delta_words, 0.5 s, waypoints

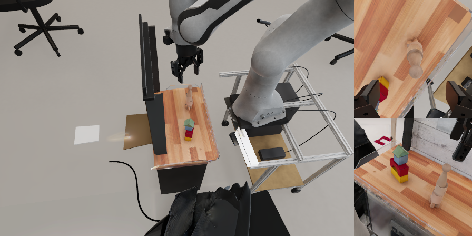R 51 623 639, 11 98 -14, 79 0 61, 70. Camera 819, 1 82 57, 100 -1 0

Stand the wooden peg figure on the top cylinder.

R right 2 up 3 tipaway 0 close 1
